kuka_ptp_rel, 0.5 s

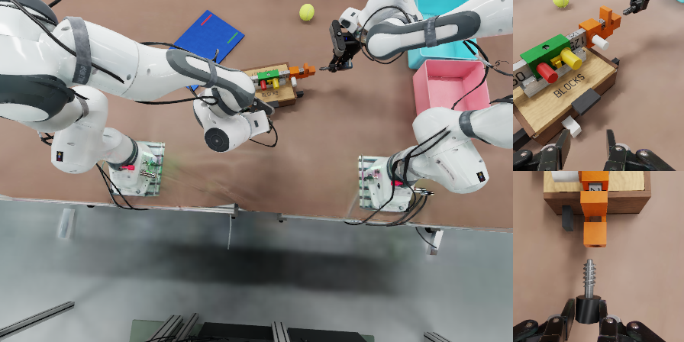R joints -64 25 88 -144 -25 143 -59, 403 -269 132, -6 22 -97, 97 22 -1, 27. L joints -92 4 14 -142 81 153 -122, 167 4 141, 58 -34 -74, -50 -87 0, 40. Camera -246 9 1035, 22 1 -98, 6 -100 0

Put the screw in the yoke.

R: PTP_REL {A1 2.40, A2 0.26, A3 -2.45, A4 0.30, A5 -0.72, A6 0.81, A7 -0.38}
R: GRIP(0.3)
L: GRIP(40.4)
